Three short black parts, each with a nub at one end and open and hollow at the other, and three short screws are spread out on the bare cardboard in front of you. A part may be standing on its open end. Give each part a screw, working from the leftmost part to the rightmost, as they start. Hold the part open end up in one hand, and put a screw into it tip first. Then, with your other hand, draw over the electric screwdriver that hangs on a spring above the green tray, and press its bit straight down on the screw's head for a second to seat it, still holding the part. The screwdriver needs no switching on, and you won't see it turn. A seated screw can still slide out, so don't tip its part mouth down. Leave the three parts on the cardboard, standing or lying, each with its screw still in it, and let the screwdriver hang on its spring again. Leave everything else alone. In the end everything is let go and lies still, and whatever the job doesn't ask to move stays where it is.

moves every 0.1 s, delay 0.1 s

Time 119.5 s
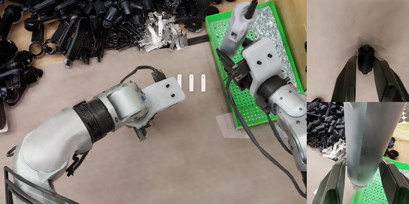C577 R524680321448532579584502554038e560665240 L485709292509600503546498411019e456639266

R497495502 L488505498498498505490
R497494501 L488504497498498505490
R498493502 L488504497498498505490
R497493502 L489504497498498505490
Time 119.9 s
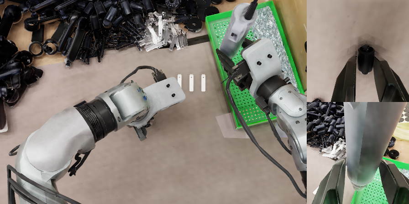C577 R524680321448532579584502555038e560665240 L484709292507600502546498411019e457640266

R497493502 L492503498499499503490
R498493502 L495502499
R498495501 L495502500
R499496501 L495502500
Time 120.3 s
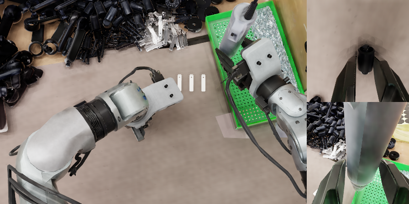C577 R524680321447531579583502555038e560665240 L483710292506600501547498412019e457640266

R499496501 L496502499
R499497501 L497501499
L497501500
L497501499
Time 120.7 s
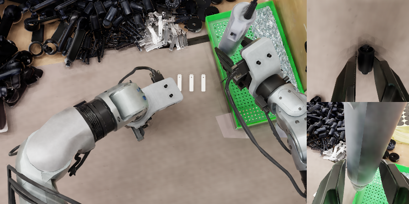C577 R524679321447530579583501555038e560665240 L483710292506600501547498412019e457640266

L498501499
L498501499
hold
hold
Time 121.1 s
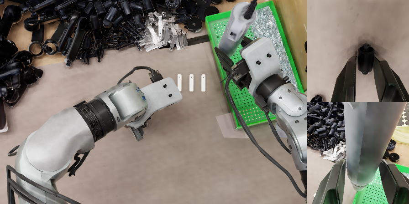C577 R524679321447530579583501555038e560665240 L482710292505600502547499412019e456640266

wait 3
R500500500500500500540 L500501499499499500523
R500500500500500500540 L500501499499499500523
R500500500500500500536 L502500500500500500518
R500500500500500500516 L503499502
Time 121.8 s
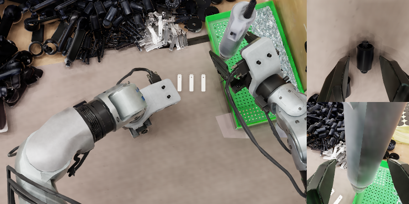C577 R524679321447530579583501555069e560665240 L481710291504600500548498412039e456640266

L504499502
L504499501
L504499501
L503499501
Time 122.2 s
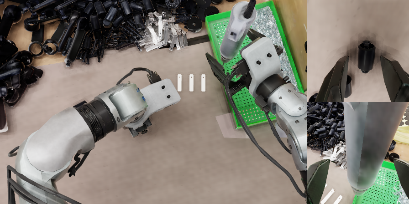C577 R524679321447530579583501555078e561665239 L481710291503600501548499412040e456640266

L503499501
L503499501
R508496488 L503486501
R515492478 L503476501
R517490474 L503471500
R509492483 L504480500
R507493487 L504483500
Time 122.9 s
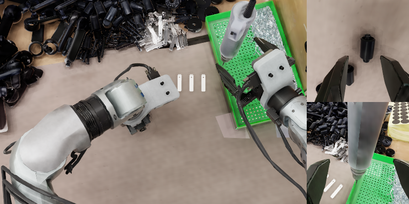C577 R528676315447531579583500555078e565665234 L480705292502600502548500412040e456637266

R509496487 L504483501
R511497486 L504481501
R509497488 L504484501
R507498491 L504486501
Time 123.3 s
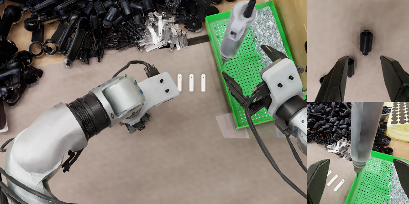C577 R530674311447530579583500556078e568664231 L480700292502600501548500412040e455634266

R507499492 L504488501
R507500493 L504489501
R506500493 L504489501
R506501493 L504489502
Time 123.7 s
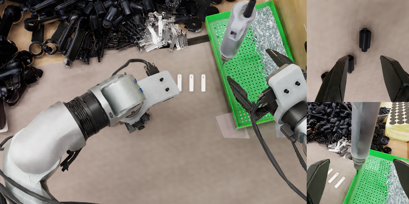C577 R532673308447529580583500555078e569664228 L480698291502600501548500412040e455632266

R506501493 L504489502
R505502495 L504491502
R504502497 L504493502
R503504498 L504494501
